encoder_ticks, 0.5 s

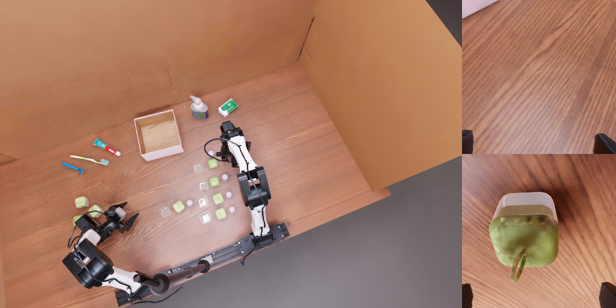R joints -3 118 90 -70 16 -62, 348 -318 84, -17 -27 -95, 86 -51 0, 72. L joints 26 113 47 -20 65 85, 326 235 51, 42 -81 -41, -89 -46 0, 69. Camera 3 -113 1429, 28 -11 -95, -37 -93 0
2016,3393,3067,1248,2229,1348,72,2342,3328,2580,1822,2789,3010,69

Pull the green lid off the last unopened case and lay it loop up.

1895,3266,2946,1343,1976,1202,73,2342,3328,2580,1822,2789,3010,70
